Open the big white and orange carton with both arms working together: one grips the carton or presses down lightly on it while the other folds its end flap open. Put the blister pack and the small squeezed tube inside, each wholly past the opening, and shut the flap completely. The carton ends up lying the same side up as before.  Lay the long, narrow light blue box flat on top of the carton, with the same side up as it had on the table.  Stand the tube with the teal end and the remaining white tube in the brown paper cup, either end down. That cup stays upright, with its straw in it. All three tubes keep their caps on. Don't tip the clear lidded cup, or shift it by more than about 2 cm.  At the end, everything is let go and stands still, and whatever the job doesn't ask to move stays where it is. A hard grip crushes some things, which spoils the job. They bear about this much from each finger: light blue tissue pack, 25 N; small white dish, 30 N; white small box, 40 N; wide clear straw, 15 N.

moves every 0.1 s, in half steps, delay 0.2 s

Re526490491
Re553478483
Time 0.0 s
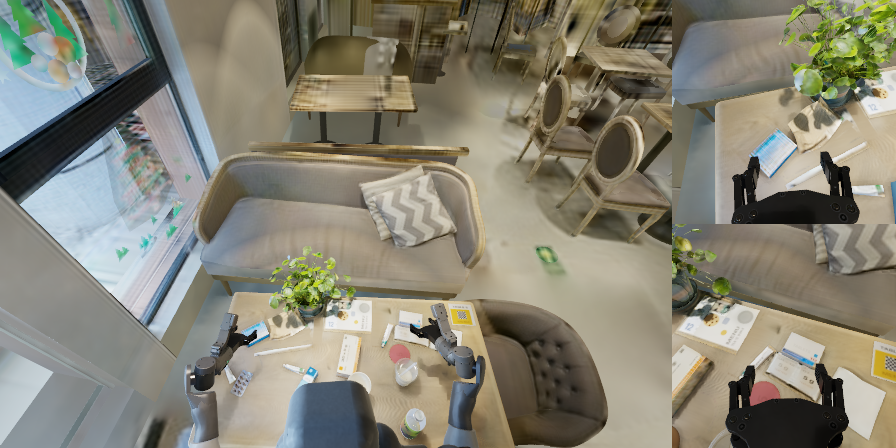C546 R579776390476559577596501529072e581765266 L415778384519558579597499478073e414764258

R503506497e565470479
R502508495e564468482
R502508495e562464484
R501508496e561460487
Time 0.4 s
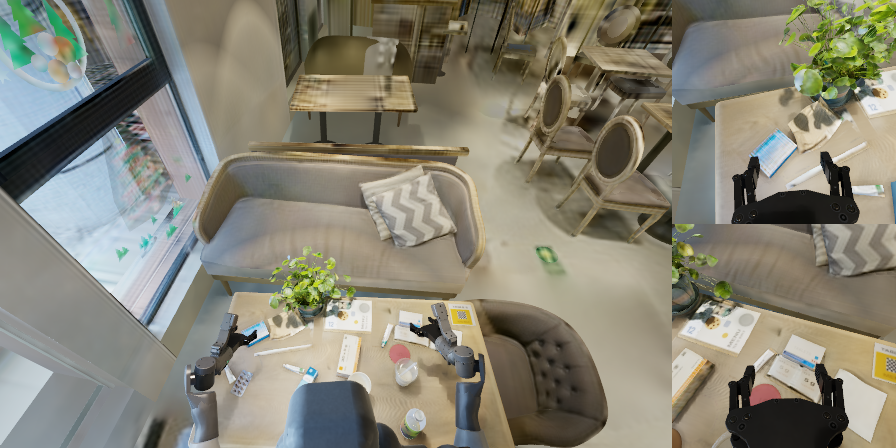C546 R579775390476558578596502529072e590762263 L415778384519558579597499478073e414764258

R505508496e570452488
R509510495498500494500e573444491
R511510496498502494500e574438493
R507512495e575432497
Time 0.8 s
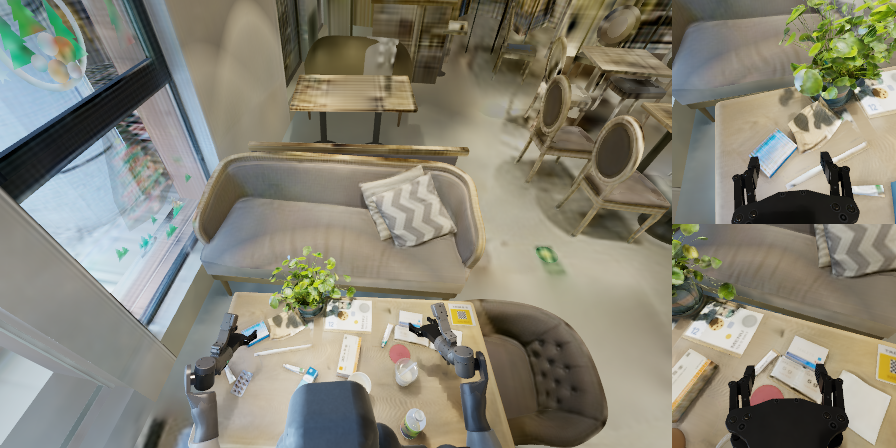C546 R578775390474557578595503530072e600755261 L415778384519558579597499478073e414764258

R506508498e573428502
R505506496e570424505
R505506496e567420508
R503506497e560422513
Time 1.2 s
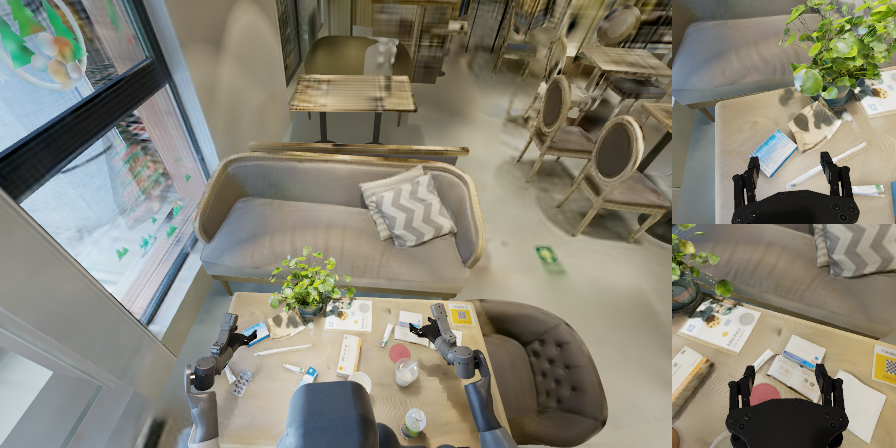C546 R578776390475558578595500530072e609747260 L415778384519558579597499478073e414764258

R504506499
R504504499
hold
hold
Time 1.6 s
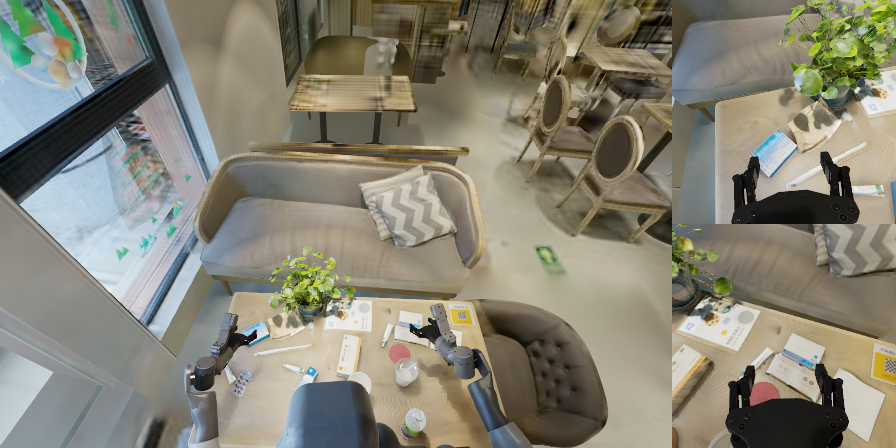C546 R578776390476559577595500530072e617737261 L415778384519558579597499478073e414764258

hold
hold
hold
hold
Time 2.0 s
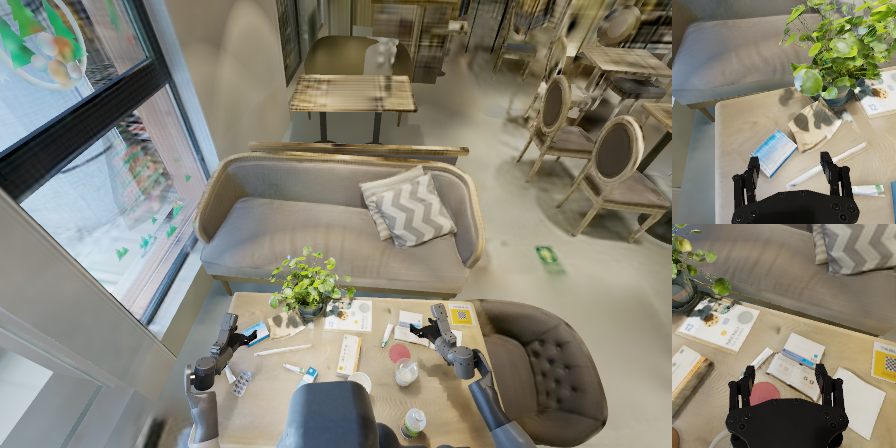C546 R579776390476559577596501529072e619735262 L415778384519558579597499478073e414764258

hold
hold
hold
R478514499494490494500 L530518489498504501486
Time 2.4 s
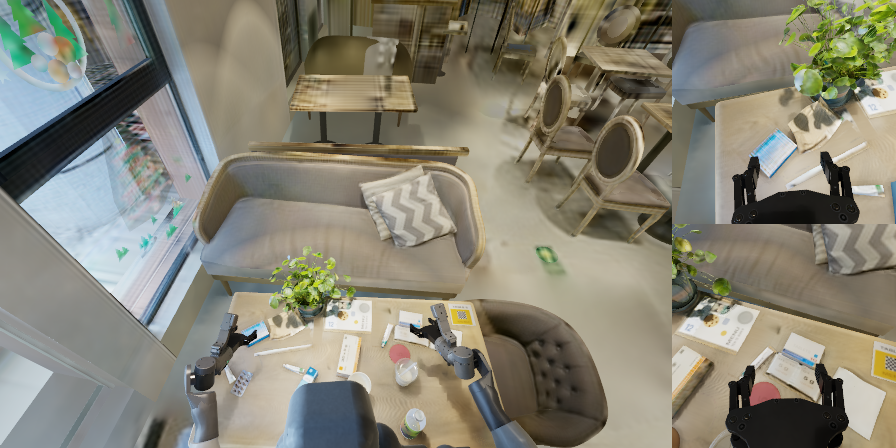C546 R579776390476559577596501529072e619735262 L415778384519558579597499478073e415764258

R455526499489482487500 L558534477494506502486
R424540501486470479500 L594554458491510503491
R403552500483460476500 L611562448491514503500
R393560491481454477500 L616566433489516504500
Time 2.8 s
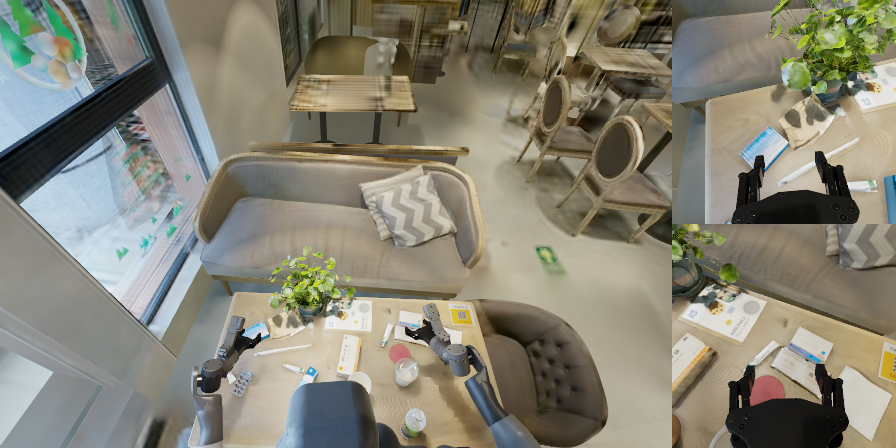C546 R572781389474565571593496538072e620734268 L422782381520560577597500475060e417765255

R391562486481450477500 L611562423489516504500
R391568475480448479500 L605556412490516501500
R398570468481448483500 L599554403490516501500
R406578461482448485500 L593554397489514504500
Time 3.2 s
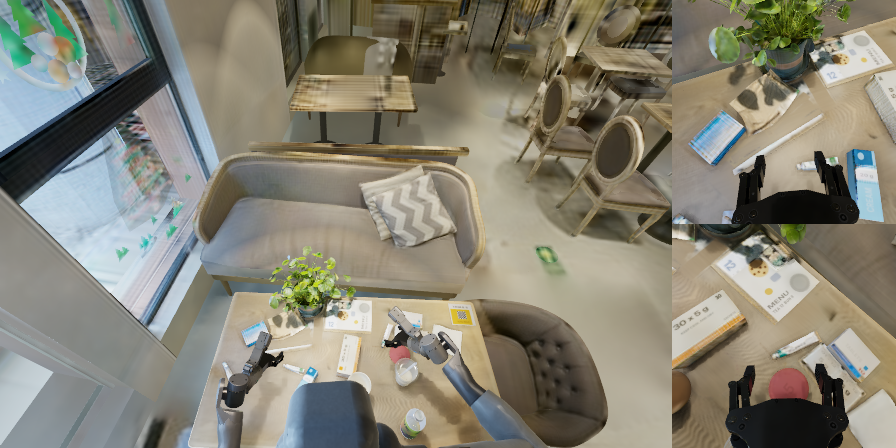C546 R551796384466580549573489568072e618735285 L444795368525566571594501465059e423764244

R413582459483446487500 L592550393489514504500
R441584466484450491500 L574554416490514501500
R468584475485456495500 L555558440491512499500
R488566485490472495500 L530562472494510500500
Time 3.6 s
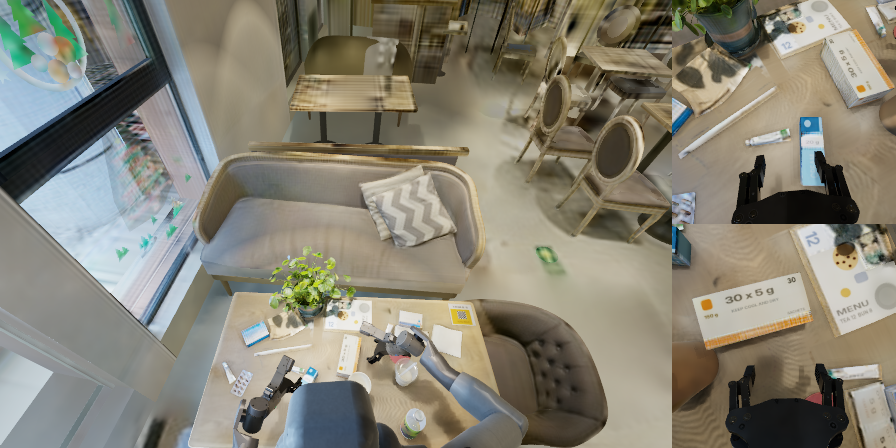C546 R533813375460588523540494591072e611737300 L461805349530571563590501456059e426759230

R494544494495482498500 L516562490494508502500
R497520499497490499500 L504534501
R501506502 L503510501
R497498503
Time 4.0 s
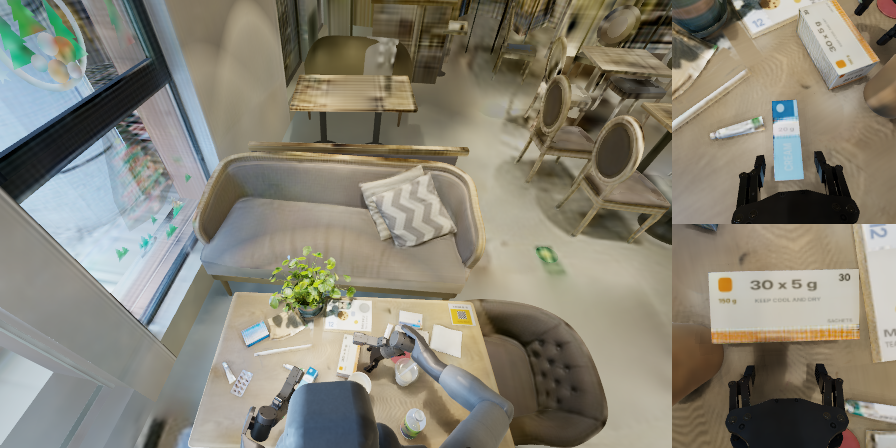C546 R530825372459591509521500598072e605738307 L467816343533574558587500451059e426758228

R499498503
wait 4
R485514499 L505520513
R469528496500502500500 L511542526
R457526492500510500500 L511542526
R457520492498516501500 L509534518
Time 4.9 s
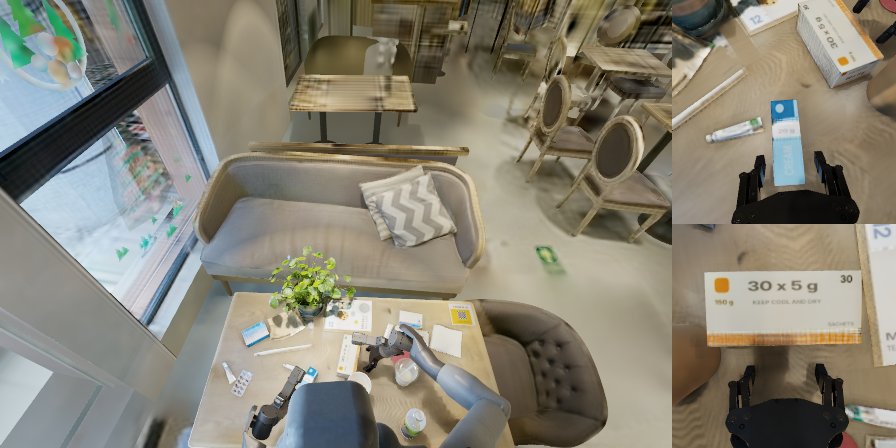C546 R528827372459591509521499598072e603739308 L468820345533574558587500450059e426759230

R449508493499522503500 L507528513
R447502495501526502500 L505524509
R445498494501530502500 L504514505500500500494
R446498496499532503500 L501506504500500500494
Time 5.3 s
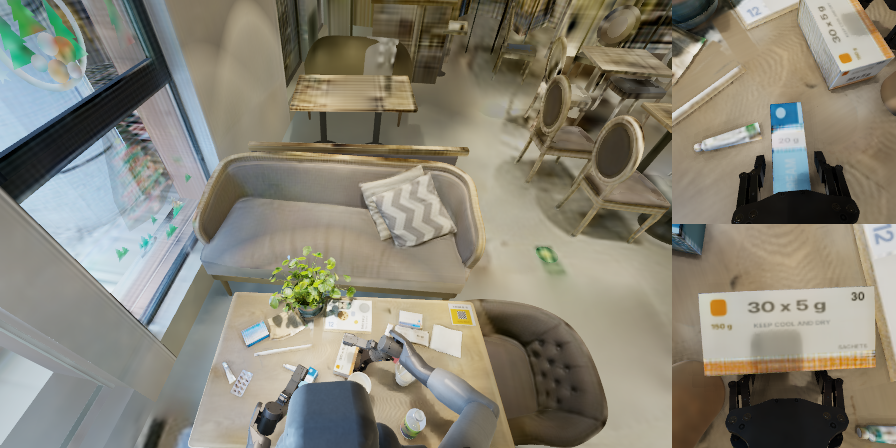C546 R520830372461591515534499594072e598745307 L469827349533574558587500450059e428762234

R447500495499528503500 L501502502500500500488
R454500497499524503500 L503500501500500500488
R487480494499514503500 L502500499499500498488
R520460491 L500500500499500498488
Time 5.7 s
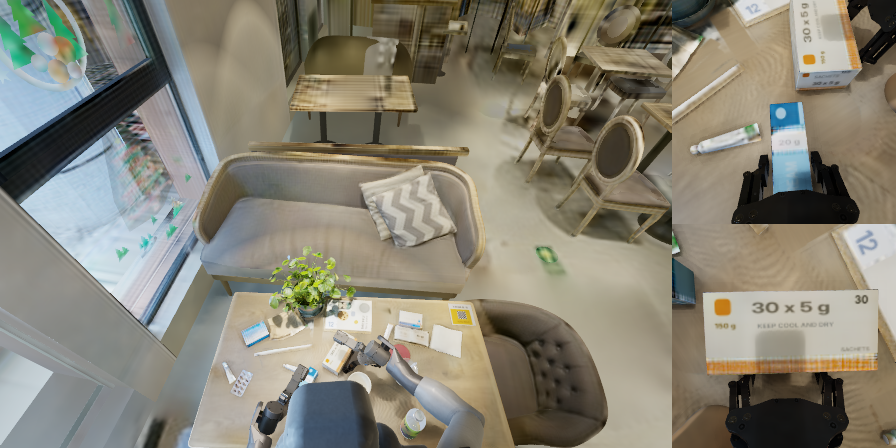C546 R510830372466591523554499584072e591753303 L470828349533574558586500450048e428763235

R531450508512504515494 L500500500500498500491
R520450521523508528494 L500500500500500500495
R518456521523512530488 L500500500500500500495
R514458521521512531488e540492450 L500500500500500500495
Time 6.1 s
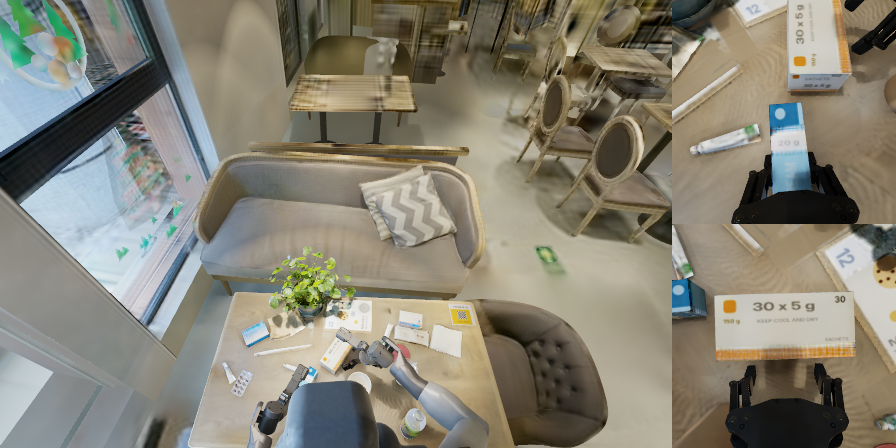C546 R511821374459586530558499582069e594754298 L470828349533574558587500450039e428763235

R512470515514508523488e529490468 L500500500500500500505
R513484508508504512488
R503492503505502507490
R504500499501502502494
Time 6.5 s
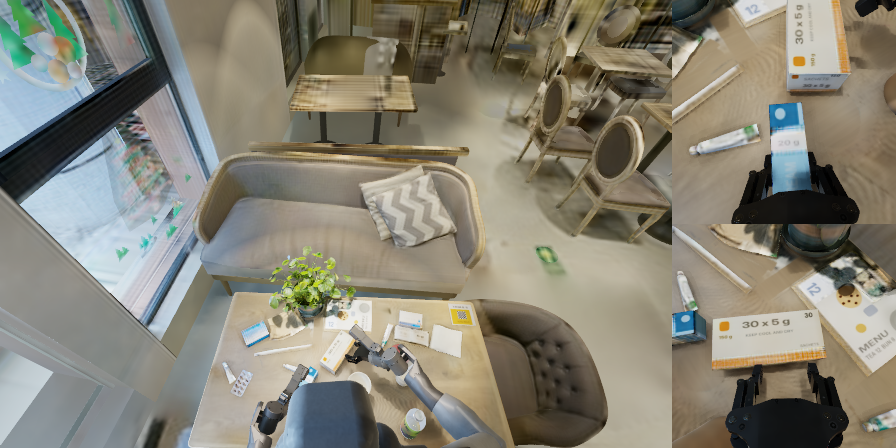C546 R513814378446572544563500578053e600753289 L470828349534574558587500450039e428763235

hold
hold
hold
hold
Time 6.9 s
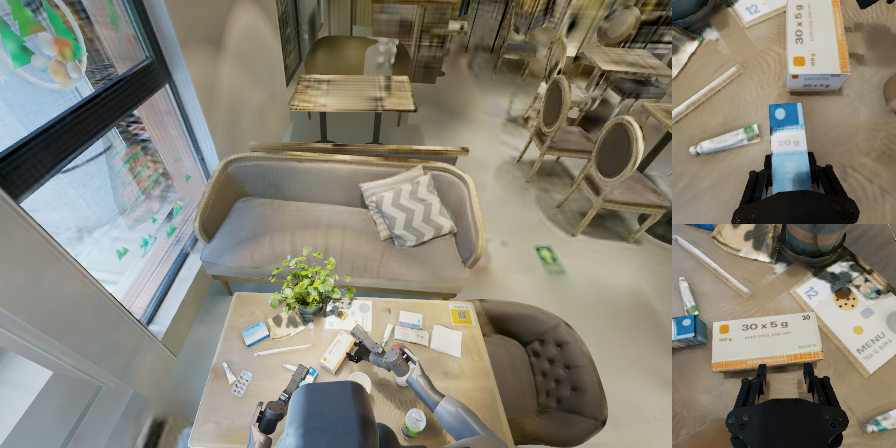C546 R513813378445570545564500577045e601753288 L470828349534574558587500450039e428763235

R514502504 L501466502
R525502506 L501430504
R531504508 L516410520
R530504506 L528412532
R518504504 L559438566504506499500
R509504501 L583466591504508499500
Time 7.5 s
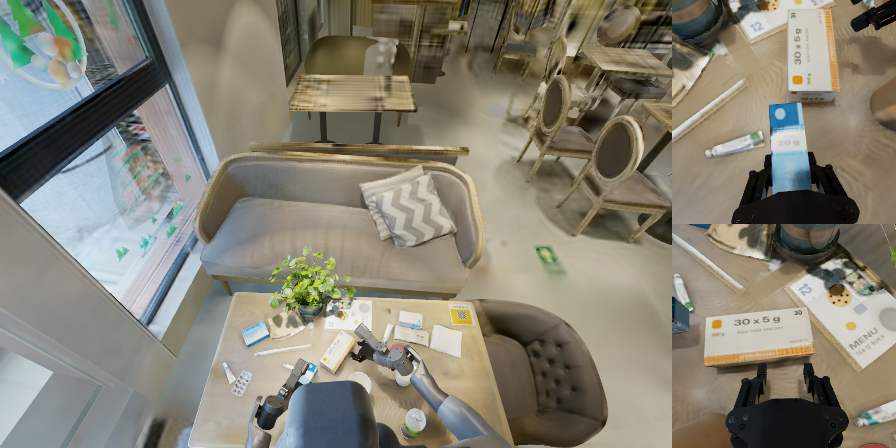C546 R518813379445570545564500577045e603751287 L471816351533575557587500450039e428764239

L593482601502508499500
L594482605502508499500
L585488597502508499500
L578492589502506499500
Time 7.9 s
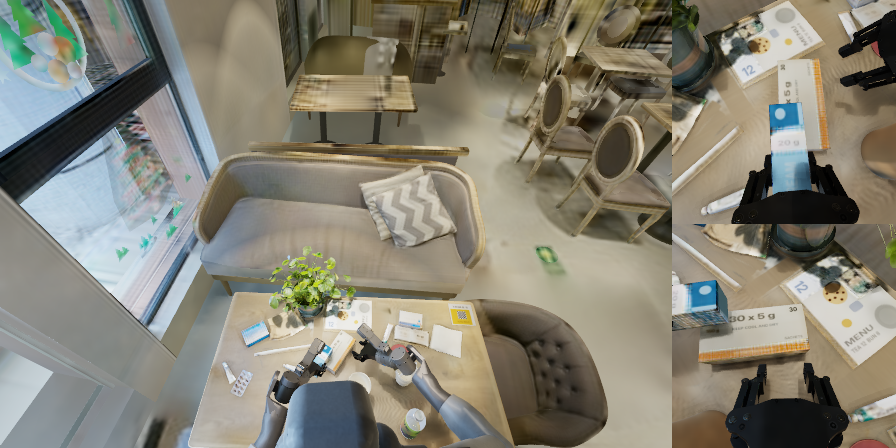C546 R519813380446570546564500577045e604751287 L487810368536575556584500446039e435770258

L555506565
L539516550
L517514524
L507502508e496498512
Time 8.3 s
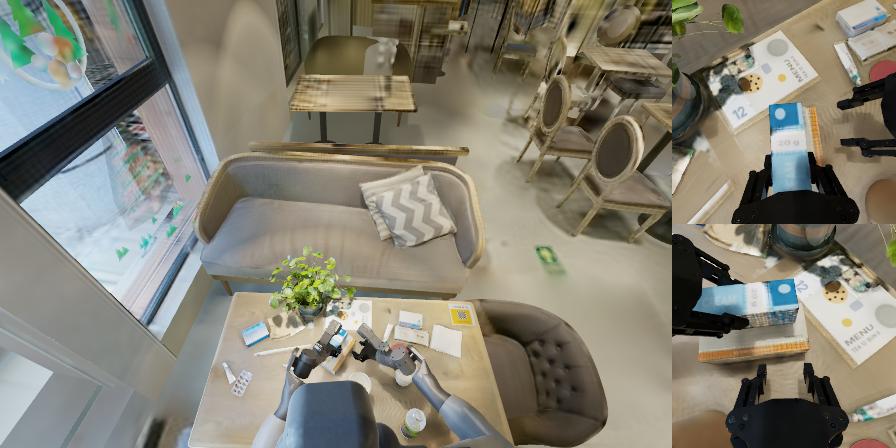C546 R519814380445570545564500577045e604751287 L500810383538574555583500444039e444771275

Le492498507
hold
hold
hold
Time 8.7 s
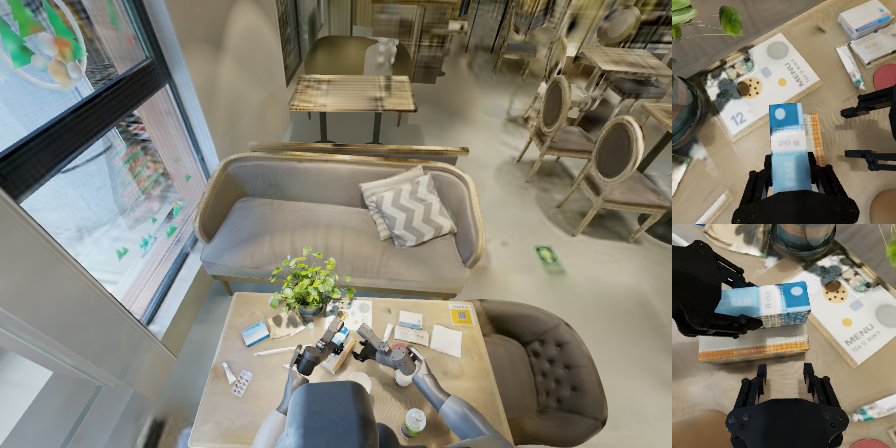C546 R519814380445570545564500577045e604751287 L502811385538574555583500444039e445771278

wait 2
L499510498
L499520496
L498522494
L499520496
L499512498500500500519e484498503
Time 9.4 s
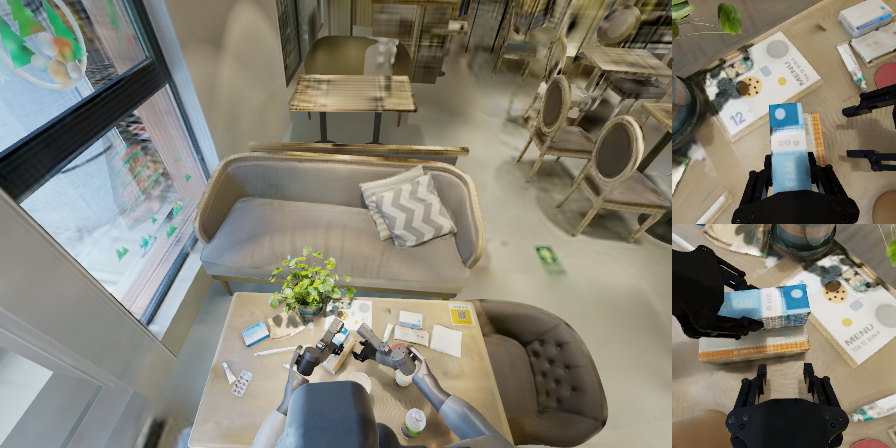C546 R519814380445570545564500577045e604751287 L502813385538574555582500443039e444771277

L499508498500500500519e481498507
L496502501501500502513
hold
hold
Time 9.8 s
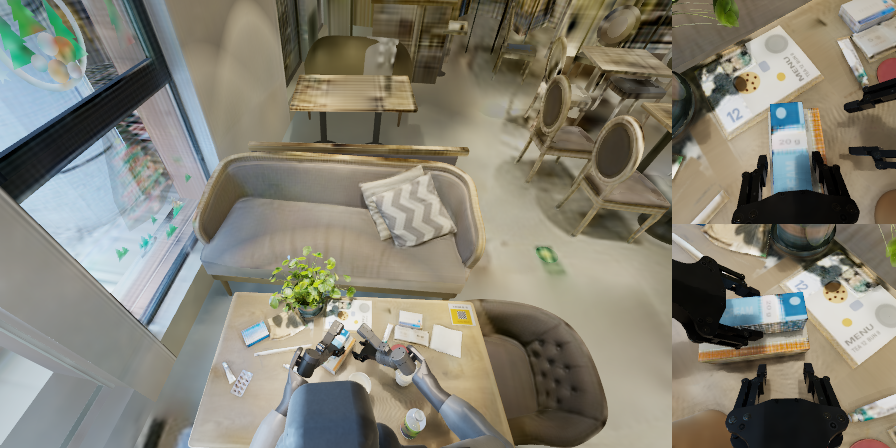C546 R519814380445570545564500577045e604751287 L502815385538574555582500443055e442771278

hold
L489470487
L477440472
L453450470501514497494
L432476475502526495494
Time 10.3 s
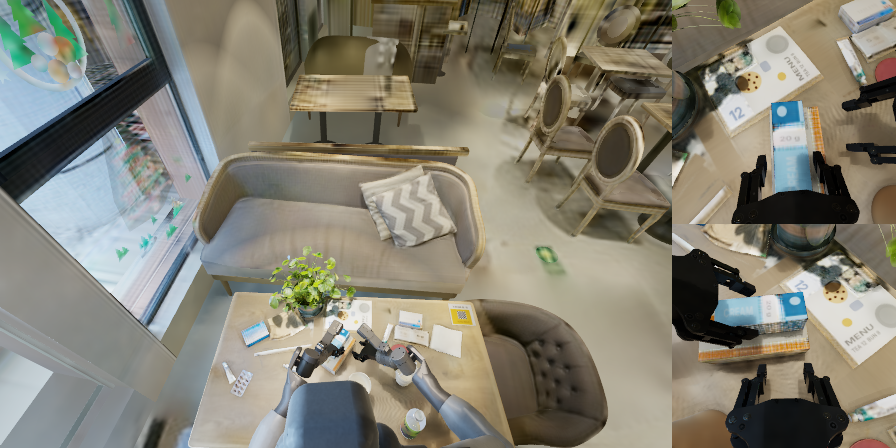C546 R519814380445570545564500577045e604751287 L500811383538575555582500443056e439771277

R478504504500498500500 L398518487507540495488
R456510507500494500500 L390542490508554493488
R444512509500492500500 L406582499508550497488
R449512512500492500500 L442600510509544495488
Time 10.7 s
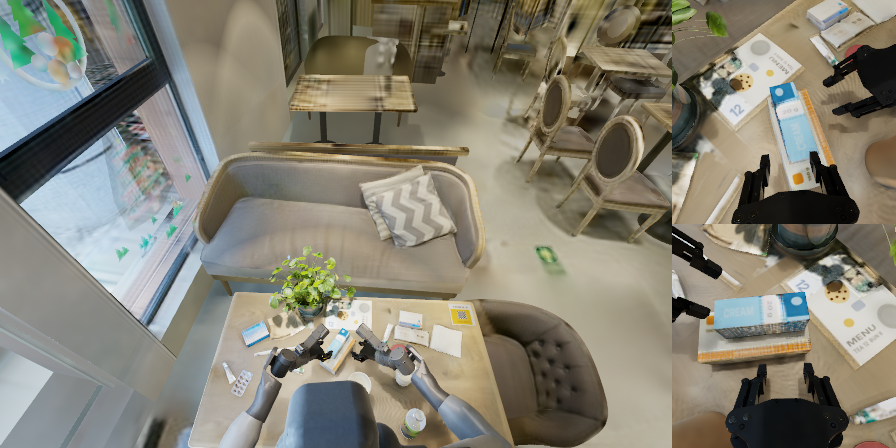C546 R517815380445571545563500578045e602752288 L488808377556570545565497424045e420766277

R467512508 L478584504504532494488
R483512506 L483558506503518497488
R491514505 L497524503503508497488
R493514505 L498508501500502500488
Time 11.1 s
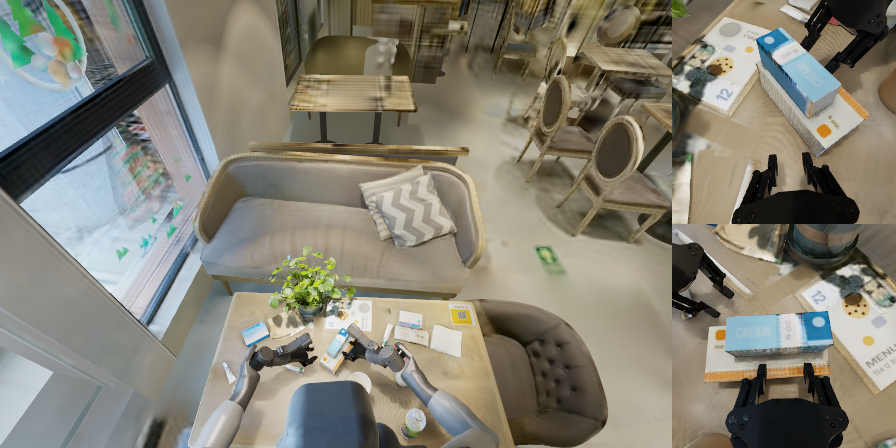C546 R509818381443571542560500580045e597754292 L478824378570565531541500409029e409760282

R496512501 L503500501500502500488
R500500500 L500500500
R500500500 L500500500500500500504
L500500500500500500507
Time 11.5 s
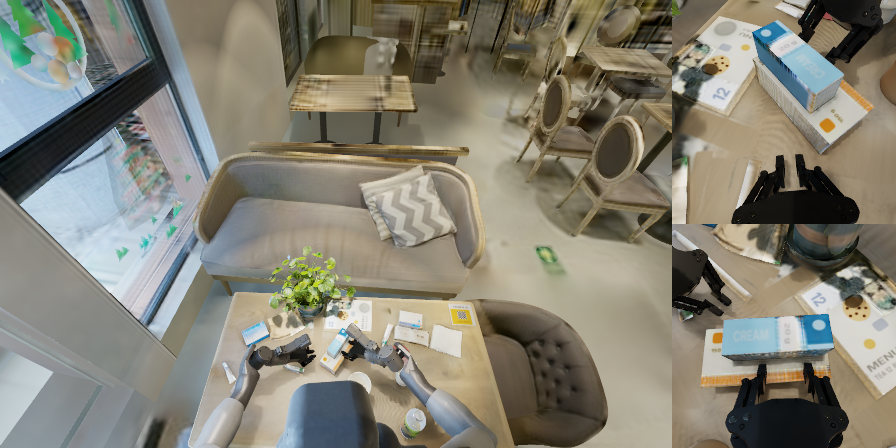C546 R508819382443570543560500580045e596754293 L478826378571564530539500408013e410760284

L500500500500500500505
hold
hold
hold
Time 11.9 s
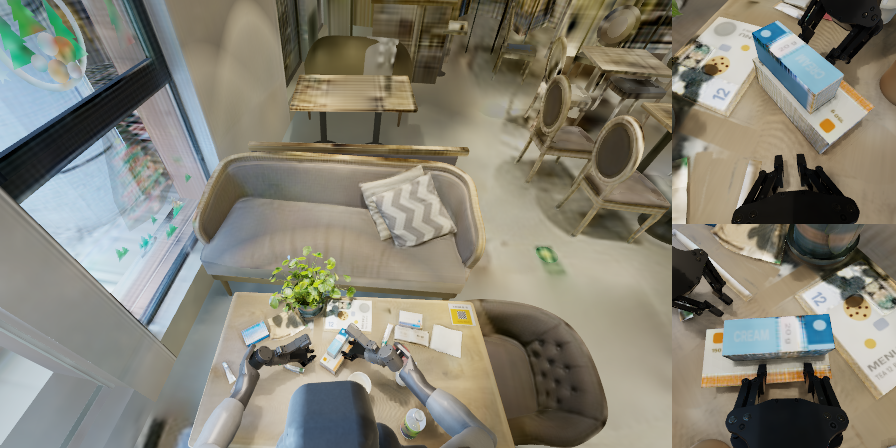C546 R508819382443571542560500580045e596754293 L478826379571564530539500408017e410760284

R500504500 L512514485500500500494
R500506500 L525526470500500500494
R500508500 L530526466500500500492
R502510499 L529518473500500500493
R501510497 L519508481499500498495
R503508497 L514502485
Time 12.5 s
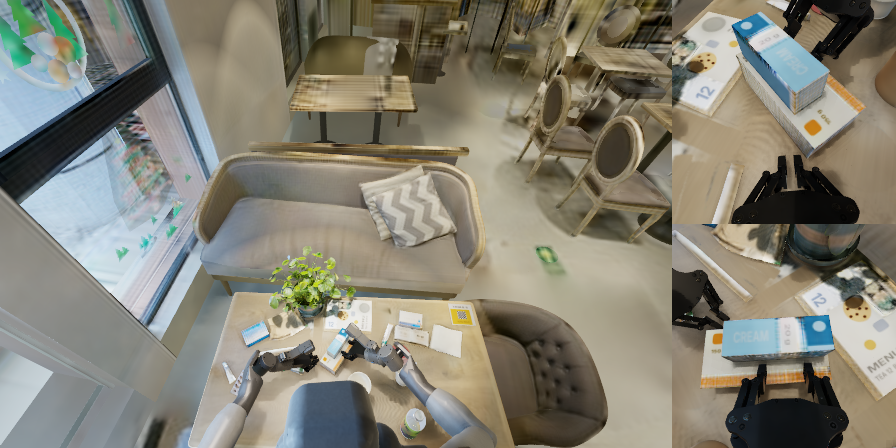C546 R508819382443570542560500580045e596754293 L481830374570564530539501408007e411761281

R503508497 L504500486
R501508497 L500500483
R503508497 L498500482
R503510497 L497502480
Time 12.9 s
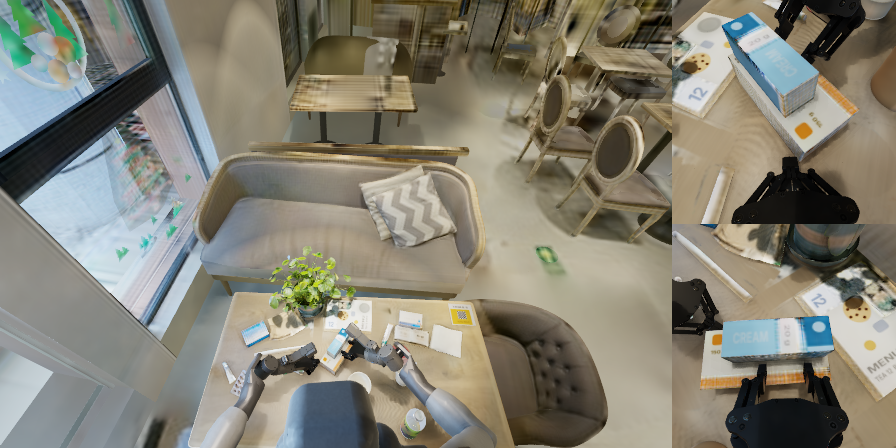C546 R508819382443570543560500580045e596754293 L483831373570564531540501408000e412762280

R503508497 L500502475
R503508497 L500498475
R503508497 L494494472
R503508497 L489492470
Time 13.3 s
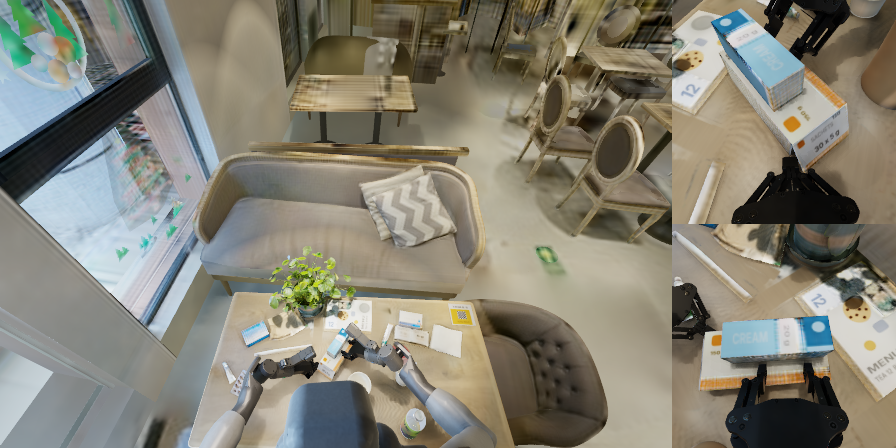C546 R508819383443570543560500580045e596754293 L482831368571564530539500408000e410762276

R503508497 L487482470
R503510497 L489472474
R503510497 L493466486
R503508497 L495470493
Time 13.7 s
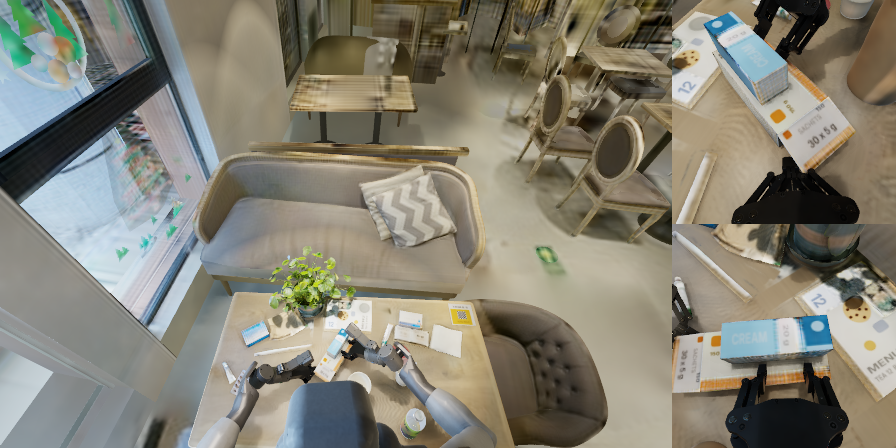C546 R508819383443570543560500580045e596754293 L480828363571564530539500408000e406760272

R503508497 L497474499
R503508497 L497486499
R503508497 L500488500
R503508497 L501488502
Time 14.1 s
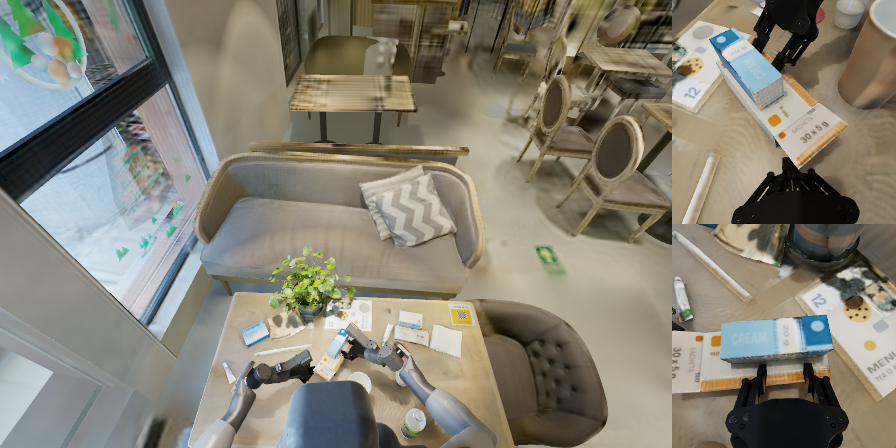C546 R508819383443570543560500580045e596754293 L480822362571564530539500408000e404759270

R503508497 L501486504
R503508497 L502486506
R503508497 L503484508
R503508497 L501484508
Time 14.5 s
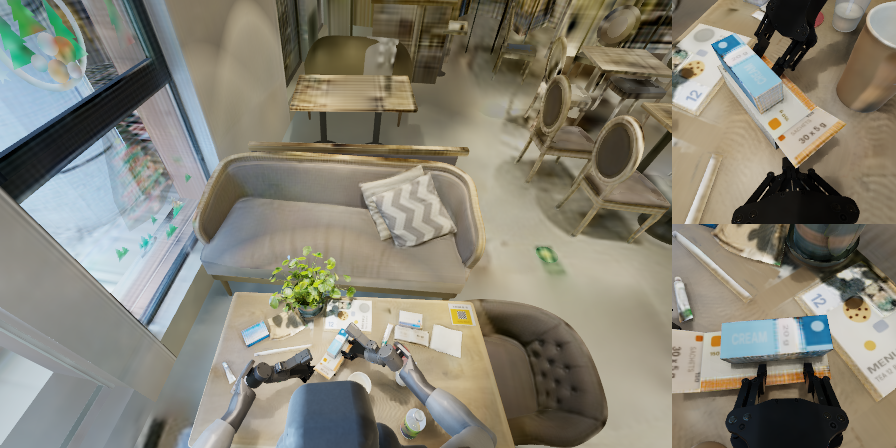C546 R508819383443570543560500580045e596754293 L480820362571564530539500408000e404758270

R503508497 L499488504
R503508497 L499494503
R503508497
R503508497
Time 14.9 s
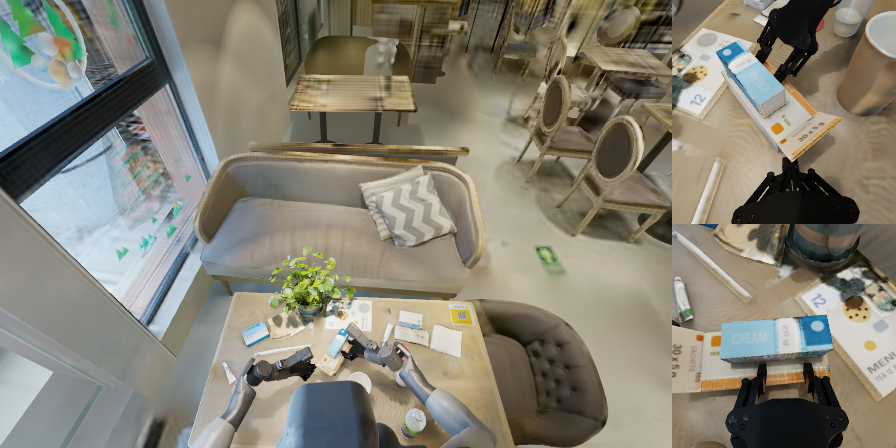C546 R508819383443570543560500580045e596754293 L481818363571564530539500408000e403758271

R503508497
R503508497
R503508497
R503508497
R503508497 L506488511
R503508497 L514478521
R503508497 L499474526
R503508497 L478480523
R503508497 L437480520498492505500
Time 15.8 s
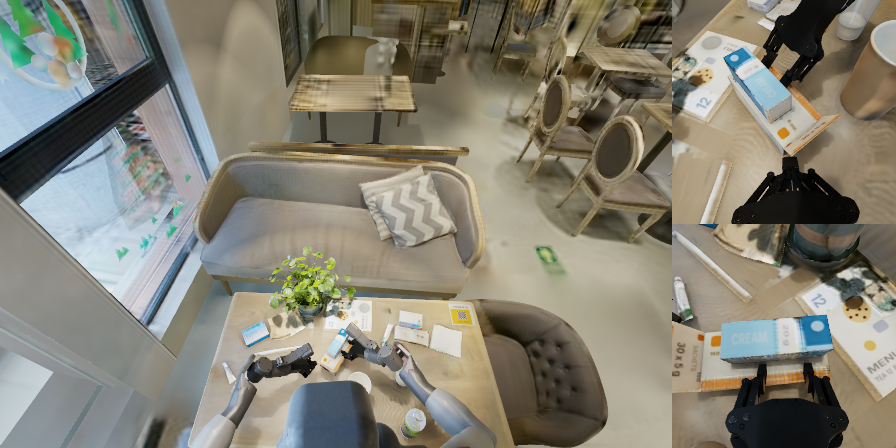C546 R508819383443570543560500580045e596754293 L481815366571564530539500408000e403758272

R503508497 L411476519496482506500
R503508497 L389486493496474506540
R503508497 L378502467494470508540
R503508497 L375516447493468509540
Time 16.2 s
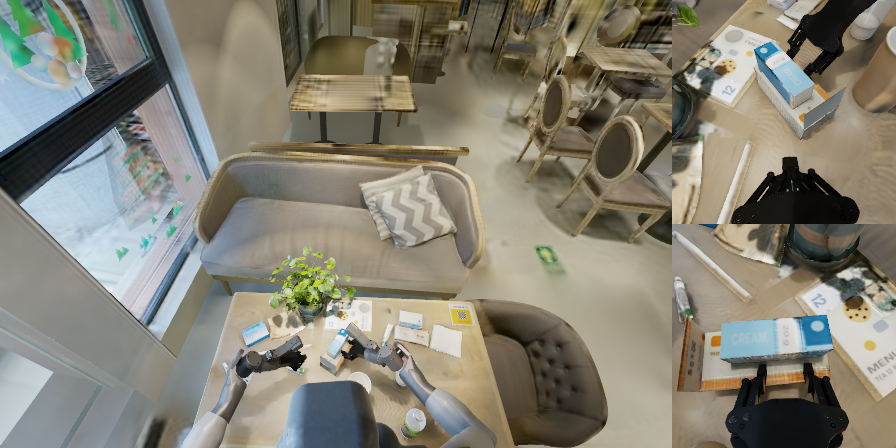C546 R508819383443570543560500580045e596754293 L468810369567566535547499412006e399754271

R503508497 L377518441494468506534
R503508497 L374520436494468506522
R503508497 L374520436494468506510
R503508497 L374520436496468506500
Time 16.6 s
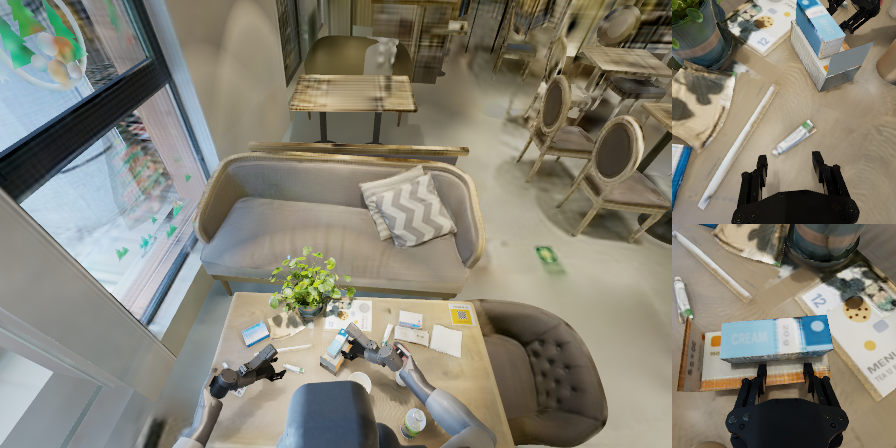C546 R508819383443570543560500580045e596754293 L443812361554570546566498425058e392746254

R503508497 L374520436497466503500
R503508497 L379520439497466503500
R503508497 L379520441497466503500
R503508497 L411532457499470503500
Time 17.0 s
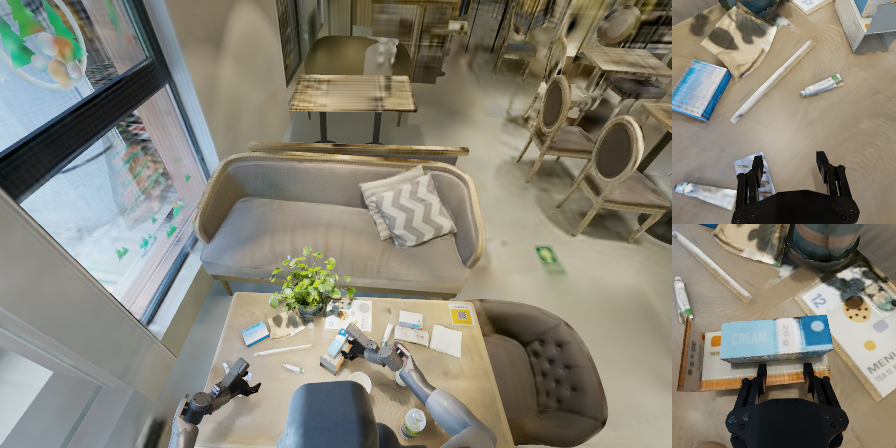C546 R508819383443570543560500580045e596754293 L420814351542572555580499440064e392739239

R503508497 L439546473501474502500
R503508497 L473552488500482500500
R503508497 L491554499500486500500
R503508497 L501530504500492500500
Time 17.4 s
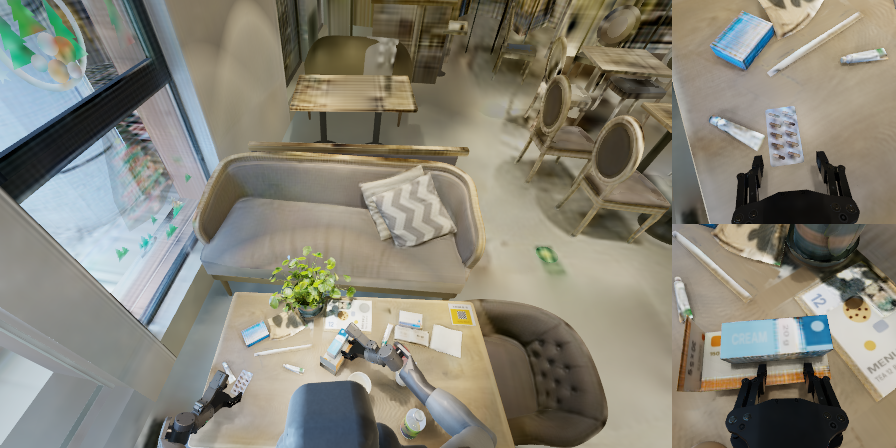C546 R508819383443570543560500580045e596754293 L401821342528573562591500459064e397739229

R503508497 L504512501
R503508497
R503508497
R503508497
